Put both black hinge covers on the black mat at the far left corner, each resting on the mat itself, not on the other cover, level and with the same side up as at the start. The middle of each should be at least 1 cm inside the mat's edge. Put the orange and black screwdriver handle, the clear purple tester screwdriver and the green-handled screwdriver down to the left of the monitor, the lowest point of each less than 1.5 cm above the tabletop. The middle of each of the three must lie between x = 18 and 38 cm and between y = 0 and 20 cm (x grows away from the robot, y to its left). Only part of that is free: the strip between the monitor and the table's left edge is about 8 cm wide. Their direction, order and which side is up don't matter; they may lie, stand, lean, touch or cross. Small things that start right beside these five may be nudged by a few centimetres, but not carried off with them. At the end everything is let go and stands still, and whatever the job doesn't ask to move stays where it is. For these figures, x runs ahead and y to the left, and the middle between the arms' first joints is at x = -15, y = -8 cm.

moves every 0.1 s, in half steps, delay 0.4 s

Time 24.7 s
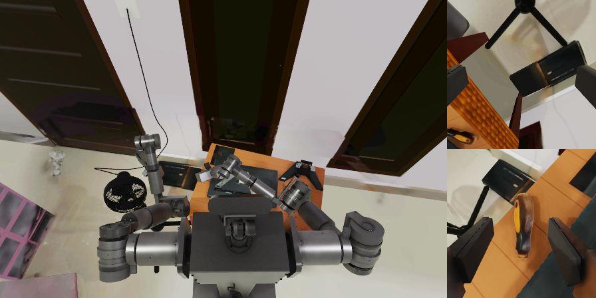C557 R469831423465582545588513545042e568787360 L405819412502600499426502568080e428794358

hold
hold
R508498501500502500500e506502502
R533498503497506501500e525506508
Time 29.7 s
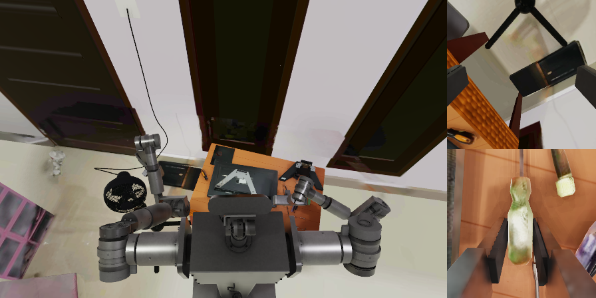C557 R577844385502595530600499497017e649795346 L405819412502600499426502568080e428794358

R499472502
R499472504
R499472504e488502504
R499472502e488504504
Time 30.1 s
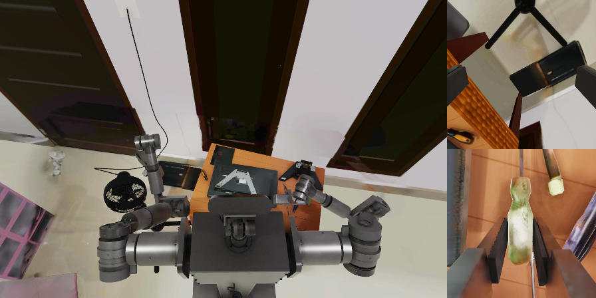C557 R577839384502595530600499497017e648794348 L405819412502600499426502568080e428794358

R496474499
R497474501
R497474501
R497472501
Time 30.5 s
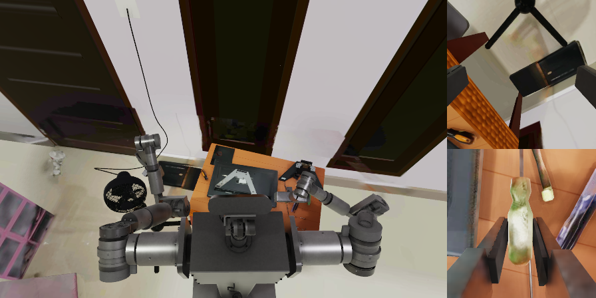C557 R577833385502595530600499497017e646793350 L405819412502600499426502568080e428794358

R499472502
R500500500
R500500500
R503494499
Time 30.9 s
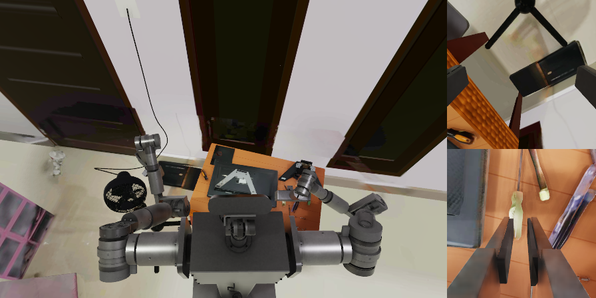C557 R577828385502595530600499497010e645793352 L405819412502600499426502568080e428794358

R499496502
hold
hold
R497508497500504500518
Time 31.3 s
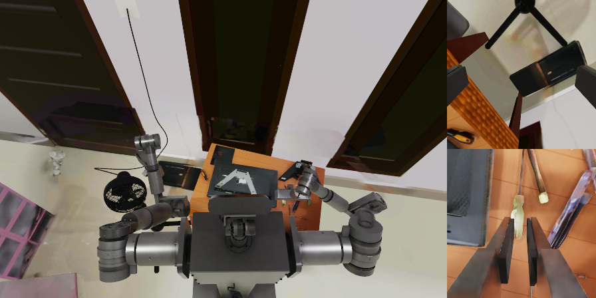C557 R577826385501595530600499497009e644792353 L405819412502600499426502568080e428794358

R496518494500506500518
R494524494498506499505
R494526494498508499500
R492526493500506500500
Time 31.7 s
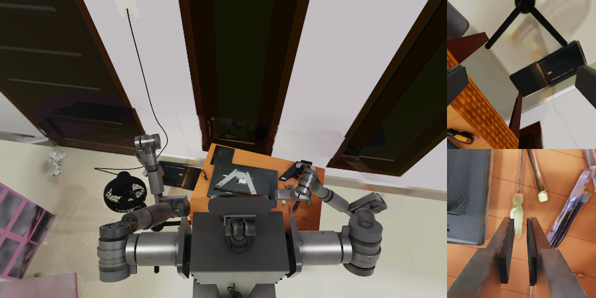C557 R576826385501595531600500496022e644793353 L405819412502600499426502568080e428794358

R494526494500504500500
R497526497
R498526499498502499500
R501528503
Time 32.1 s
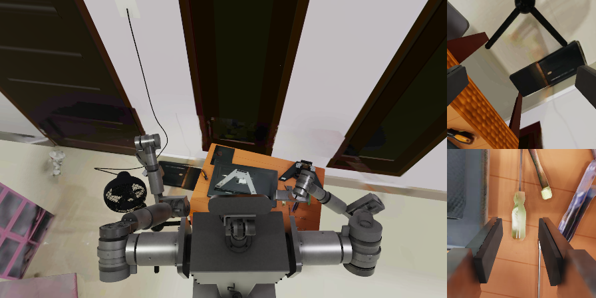C557 R575831384503595531600500491027e643794351 L405819412502600499426502568080e428794358

R501526504
R503526505
R503526505e505512479
R503524503e503512480
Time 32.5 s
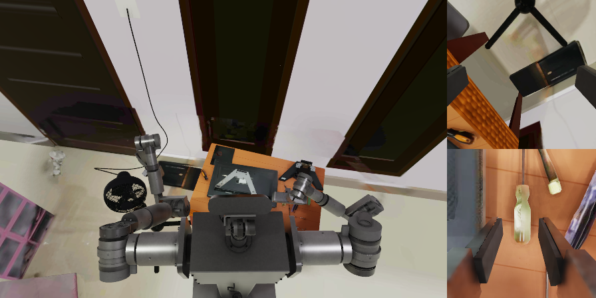C557 R574836385503595530599500489027e643796349 L405819412502600499426502568080e428794358

R501520503
R501514504
R501512503
R502508501
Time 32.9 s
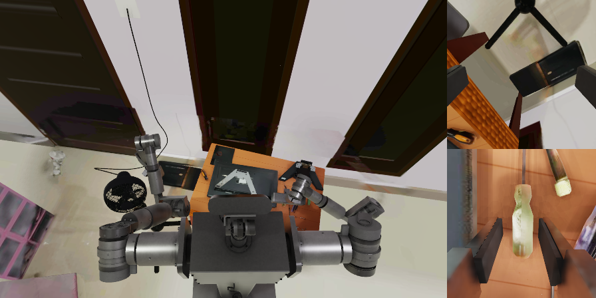C557 R575842385504595530599499489027e643798346 L405819412502600499426502568080e428794358

hold
R500500500500500500482
R500500500500500500482
R500500500500500500493
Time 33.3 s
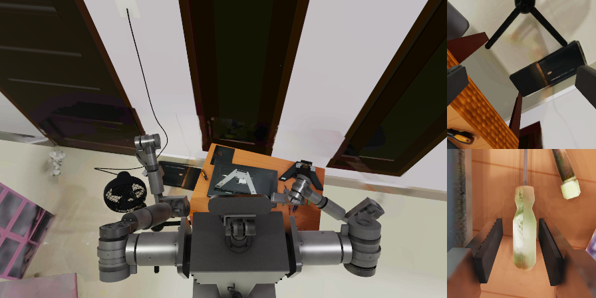C557 R575844386504595530599500489027e644798345 L405819412502600499426502568080e428794358

R500500500500500500493
R500500500500500500493
R500490500
R500480500
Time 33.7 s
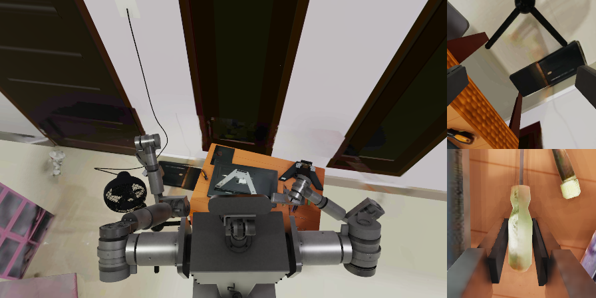C557 R575844386504595530599500489017e644798345 L405819412502600499426502568080e428794358

R499474502
R497472503
R497472501
R499472502
R499472504
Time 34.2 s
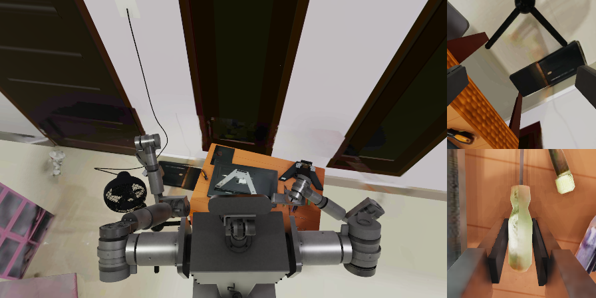C557 R576842385505596529599499489017e643798346 L405819412502600499426502568080e428794358

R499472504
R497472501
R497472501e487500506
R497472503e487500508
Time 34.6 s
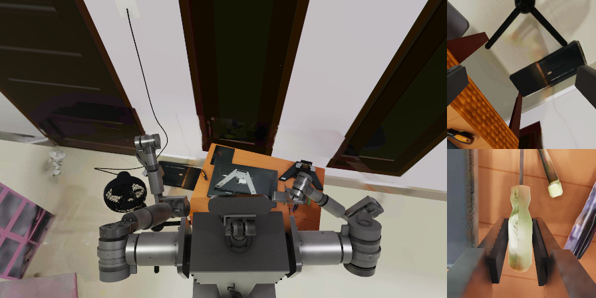C557 R576836386505596529599499489017e642797349 L405819412502600499426502568080e428794358

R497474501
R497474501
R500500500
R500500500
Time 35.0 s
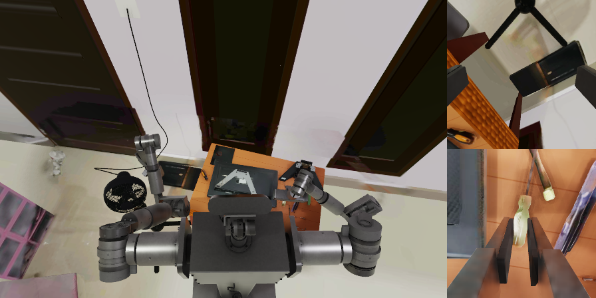C557 R575831386505596529599499489010e640796351 L405819412502600499426502568080e428794358

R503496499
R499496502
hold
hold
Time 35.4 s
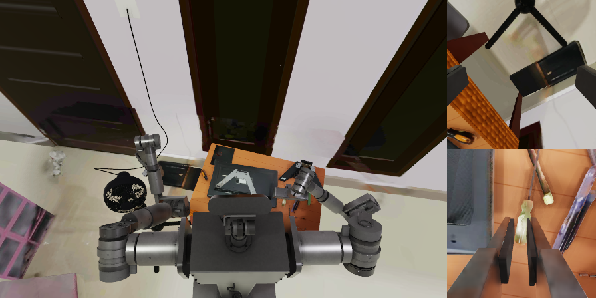C557 R575828386504595530599499489009e639795353 L405819412502600499426502568080e428794358

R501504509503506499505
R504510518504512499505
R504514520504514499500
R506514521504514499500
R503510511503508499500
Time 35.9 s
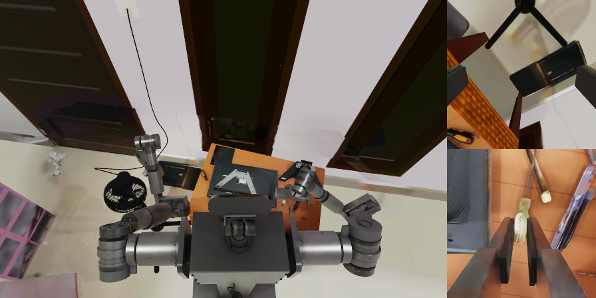C557 R575828387505595530599499487012e639796352 L405819412502600499426502568080e428794358

R503510509503506499500
R501510515504510499500
R502510513504508499500
R501510509502504501500
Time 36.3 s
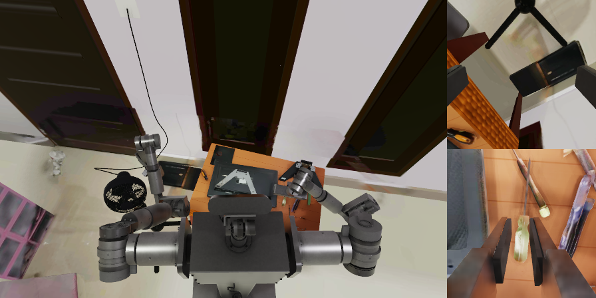C557 R577830391508594533598499478014e638796352 L405819412502600499426502568080e428794358

R502514507500504500500
R502514507500504500500
R501510504
R501510503
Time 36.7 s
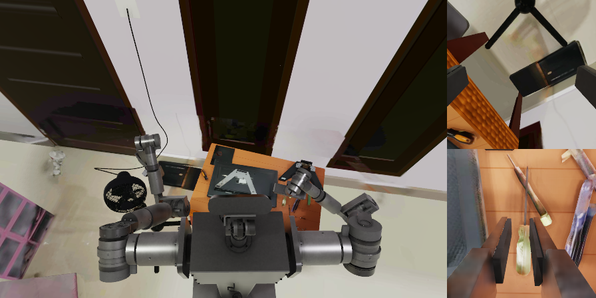C557 R577832394510593535596500474014e638797352 L405819412502600499426502568080e428794358

R501510503
R503510503
R501510503
R502508501
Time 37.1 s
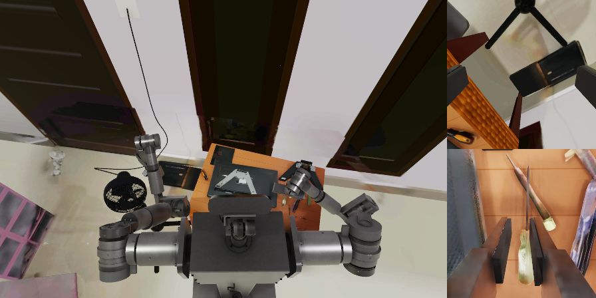C557 R577834395510593535596500472014e638797351 L405819412502600499426502568080e428794358

R502506501501502498500
R501506503
R501508503
R500506500
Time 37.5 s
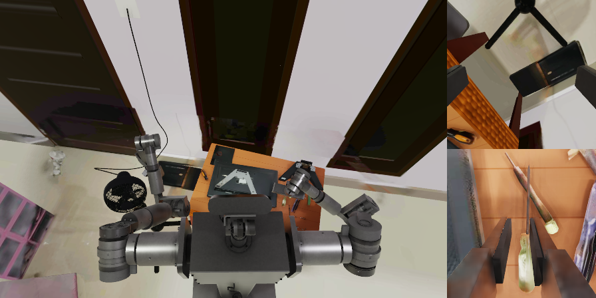C557 R577836395510593535596500472014e638798350 L405819412502600499426502568080e428794358

R500506500
R501506503
R501506503
R501506503
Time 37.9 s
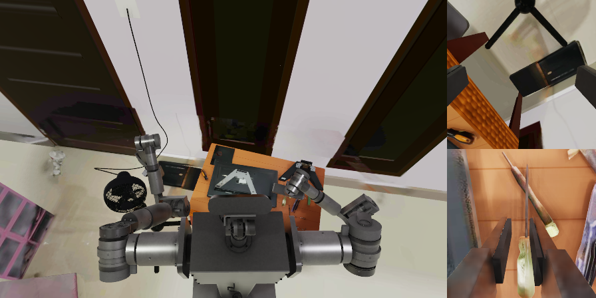C557 R577837396511593535596499471014e639798349 L405819412502600499426502568080e428794358

R500506500
R502506501
R501506503
R501506503
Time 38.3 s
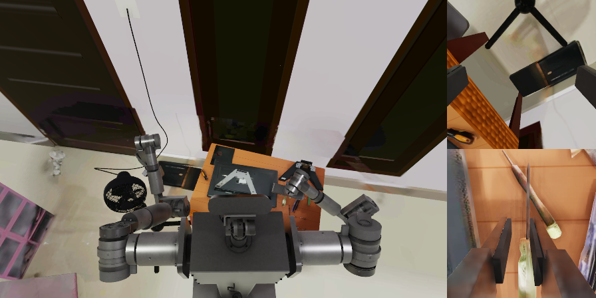C557 R577838396511593535596500471014e639798349 L405819412502600499426502568080e428794358

hold
hold
hold
hold
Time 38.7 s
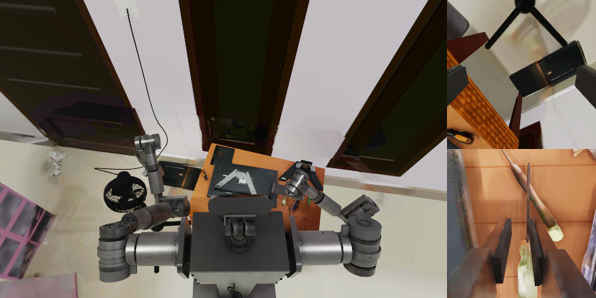C557 R577840397511593535596500471014e639798349 L405819412502600499426502568080e428794358

R503504499
R503506499
R504506499501500503500
R503506499
R505508497
R503504499
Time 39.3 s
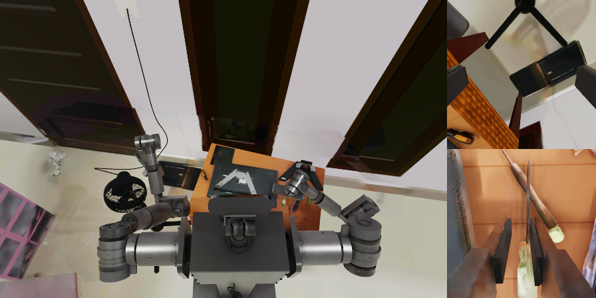C557 R578840397511593535596500471014e640798348 L405819412502600499426502568080e428794358

R502504501
R501506503
R501506503
R502506501
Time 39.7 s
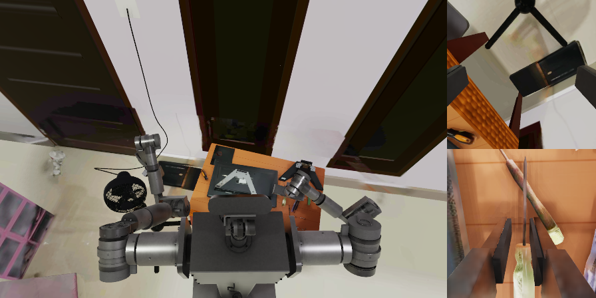C557 R578842396510593535596500471014e641799347 L405819412502600499426502568080e428794358

R501506503
R501506503
R501506503
R501506503
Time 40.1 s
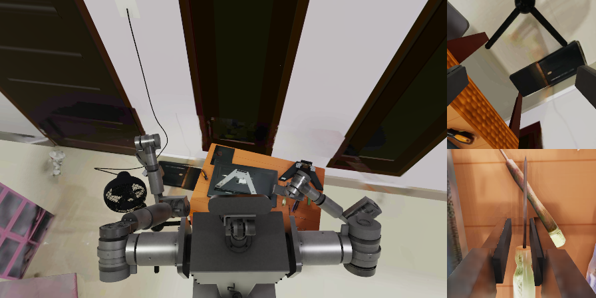C557 R578842397510593536596501471014e641799346 L405819412502600499426502568080e428794358

hold
hold
hold
R500500500500500500486
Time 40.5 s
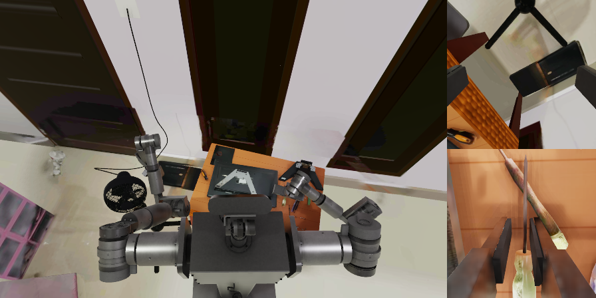C557 R578844397510593536596501471014e641799346 L405819412502600499426502568080e428794358

R500500500500500500486
hold
hold
hold
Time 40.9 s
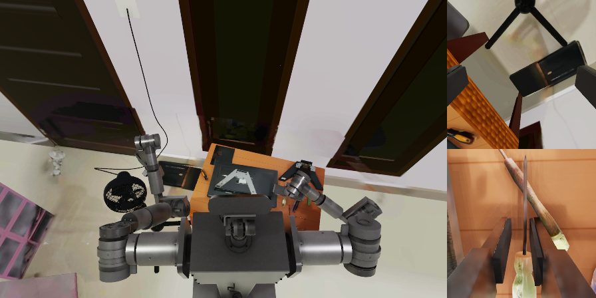C557 R578844398510593536596501471002e642799346 L405819412502600499426502568080e428794358

hold
hold
hold
hold
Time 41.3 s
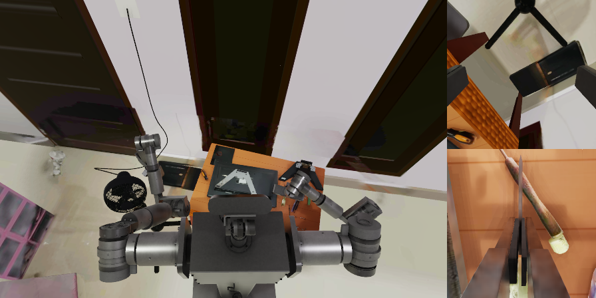C557 R578844398510593536596501471002e642799346 L405819412502600499426502568080e428794358

R501492498
R501486498
R500484500
R499484502
R499490502
R499496502
hold
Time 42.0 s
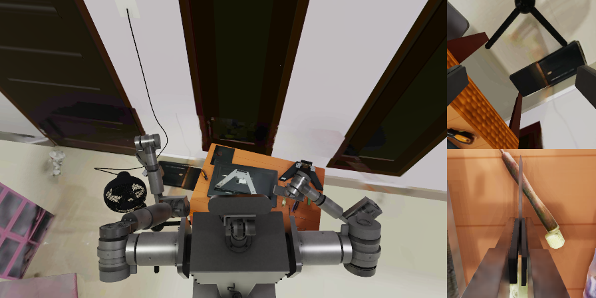C557 R579843396511593535596500471002e642799346 L405819412502600499426502568080e428794358

hold
hold
R499490502
R499480502501498498499
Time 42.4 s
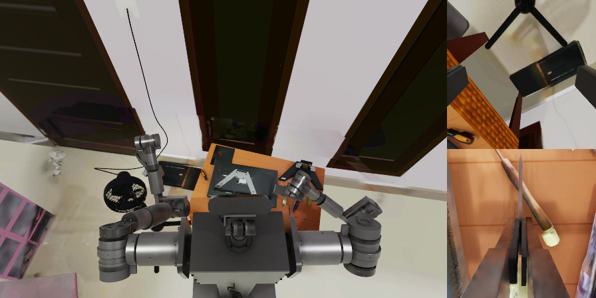C557 R579842396511593535596500471002e641798347 L405819412502600499426502568080e428794358

R499474502
R497472501
R499474502
R499474504
R499474504
R499474502
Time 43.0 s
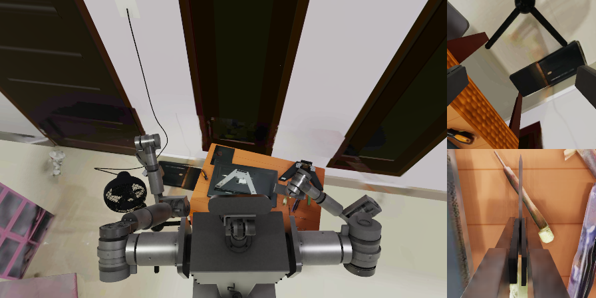C557 R579837396512593535596499471002e640797349 L405819412502600499426502568080e428794358

R499474502
R499472504
R497472503
R497474501
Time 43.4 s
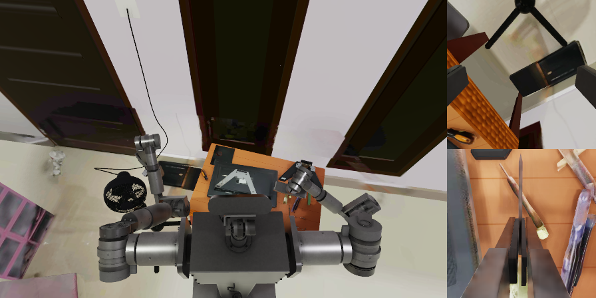C557 R579832397512593535596499471002e639796352 L405819412502600499426502568080e428794358

R497486501
R499496502
hold
hold
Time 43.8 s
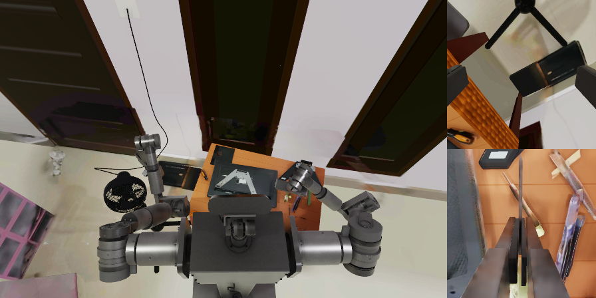C557 R579827397512593535596499472002e638795354 L405819412502600499426502568080e428794358

R485500508499498502499e487500506
R439502524500492506499e463502517
R380506544502482513499e427504528
R325504557502474518499e395504536
R284500558504468518499e367498538
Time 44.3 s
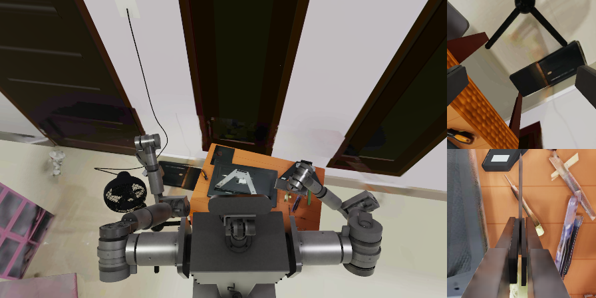C557 R578826397511593535596499472002e634794356 L405819412502600499426502568080e428794358

R253494550508462520499e349490534
R237488534511458518499e341482522
R237482515515458513499e336474512
R248476497517460512499e342468500
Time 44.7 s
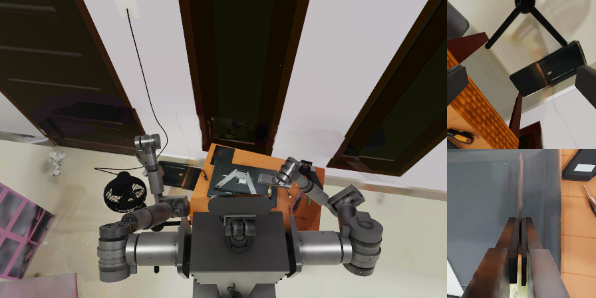C557 R545827409493592538599512489002e617794361 L405819412502600499426502568080e428794358

R274474481518464508499e360464491
R313476471515468505499e381466483
R358478469513474504499e411472483
R417486478508486503499e447482488
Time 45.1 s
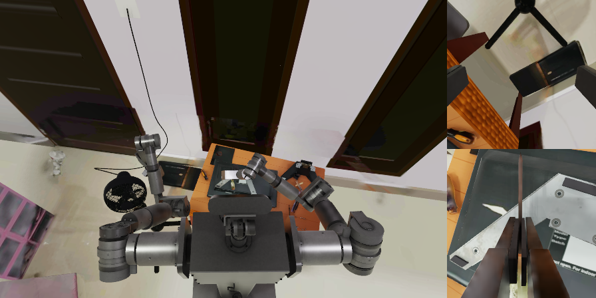C557 R493824415471586543595522520002e587790365 L405819412502600499426502568080e428794358

R468494489503494499499e477490494
R492498497
hold
hold
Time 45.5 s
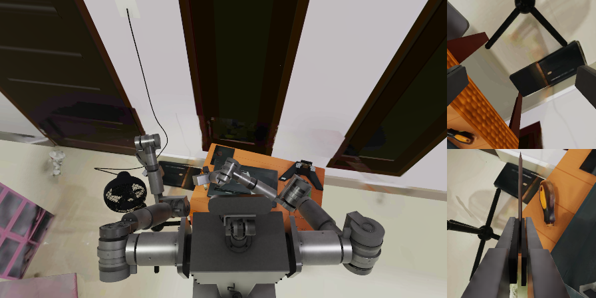C557 R463820411461581544590523538002e569785362 L405819412502600499426502568080e428794358

hold
R497510501
R497522501
R499526502
R499528502500502500499e496520475
R497528501e494522473
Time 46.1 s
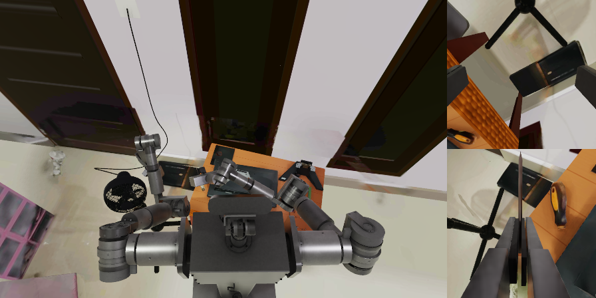C557 R462820411461581544589522539002e566785361 L405819412502600499426502568080e428794358

R495530496
R496528499
R497528501
R497528501
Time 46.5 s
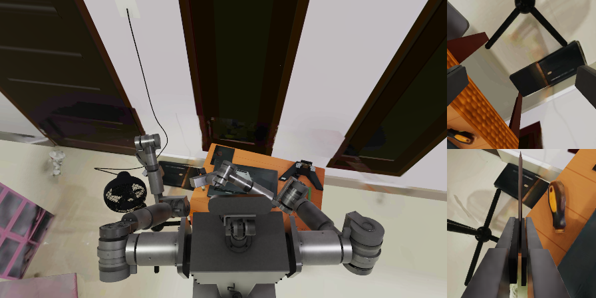C557 R462826412462580546590521539002e566787359 L405819412502600499426502568080e428794358

R499528502
R497528501
R497528503e498512482
R497524503e498512482
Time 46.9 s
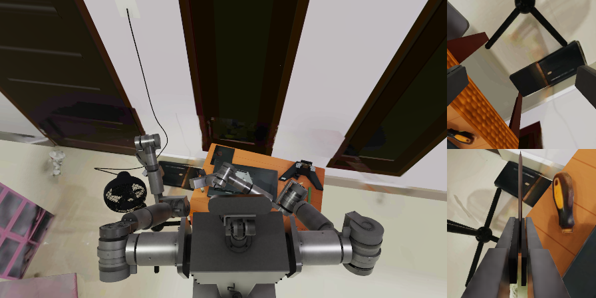C557 R461831413461580545590522538002e566789357 L405819412502600499426502568080e428794358

R496522499
R498516499
R500514500
R500508500502500501524
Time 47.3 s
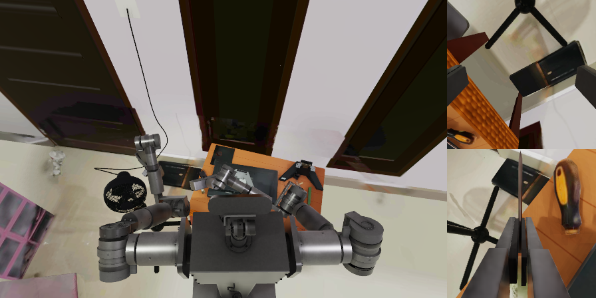C557 R461837413462580546590521539002e565790355 L405819412502600499426502568080e428794358

R500502500500500500524
R500500500500500500511
hold
hold
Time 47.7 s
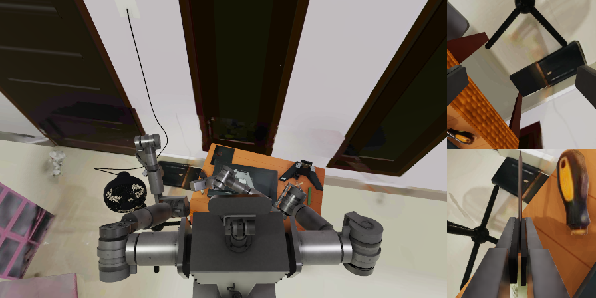C557 R460839414461580546590521538014e565791354 L405819412502600499426502568080e428794358

hold
R504492495
R508484490
R510480489
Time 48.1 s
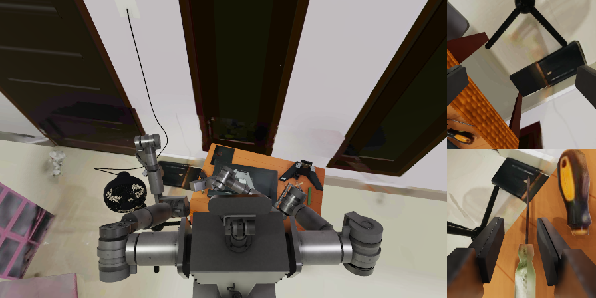C557 R460839414461580546590522538025e565791354 L405819412502600499426502568080e428794358

R510480489
R510480491
R510480491
R510478491499500502517
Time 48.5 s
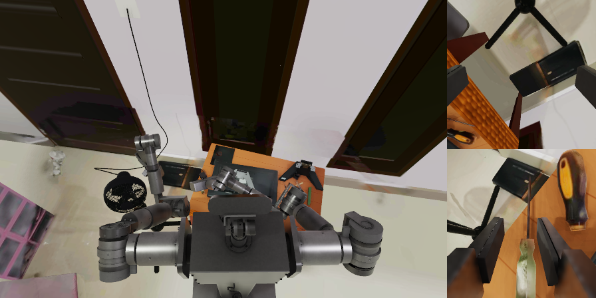C557 R461836412461580546590521539025e566791354 L405819412502600499426502568080e428794358

R508476490499500502517
R509478492500500500505
R506478494
R503486497
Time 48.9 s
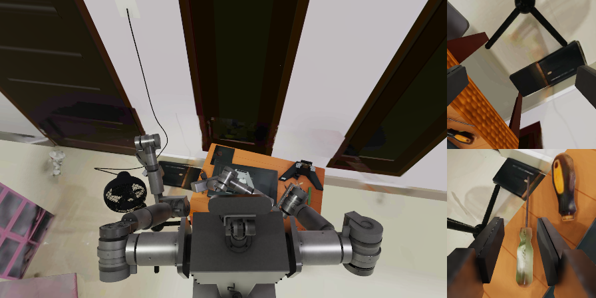C557 R463832409461580546590521539037e567792354 L405819412502600499426502568080e428794358

R500496500
hold
hold
R508496503e503504497
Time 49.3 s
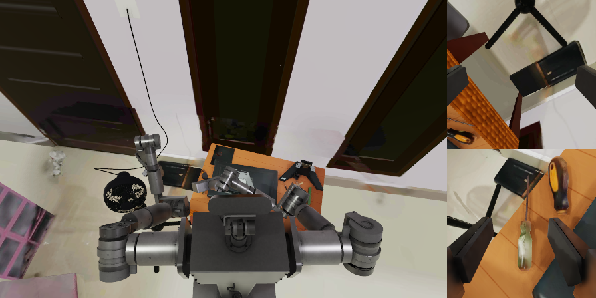C557 R465829407461580545589521539042e568792354 L405819412502600499426502568080e428794358

R527488507500506500500e508512488
R556482517498512499500e515526475
R590478526498516499500e523536461
R632482534496524499500e533546452
R675492538493534496500e537550441
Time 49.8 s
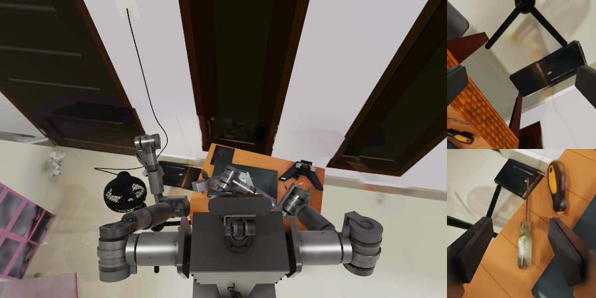C557 R467827409462580546590521538042e569794353 L405819412502600499426502568080e428794358

R716504535490542492500e541550434
R752518517487548487500e546548427
R777530492484552484500e547546423
R783538460482554484500e550542422
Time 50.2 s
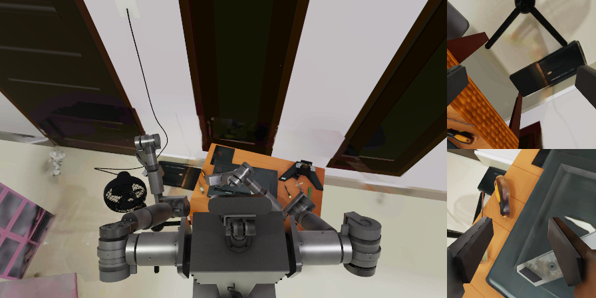C557 R493822416472582551596519522042e575801344 L405819412502600499426502568080e428794358

R774540432480554483500e549534424
R745534411478550484500e542526432
R701526405482544485500e536520443
R648518419487534489500e530514455
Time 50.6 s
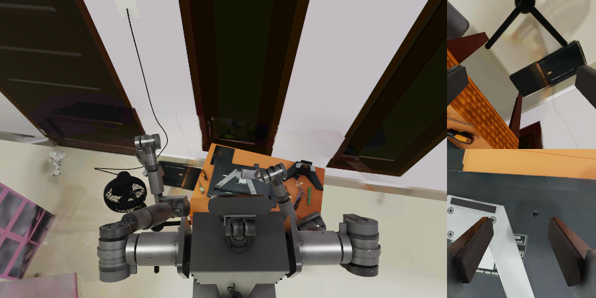C557 R549826416500588547598508484042e583809330 L405819412502600499426502568080e428794358

R586510446492518493500e518508472
R532504479497506497500e506502489
R508502496
hold
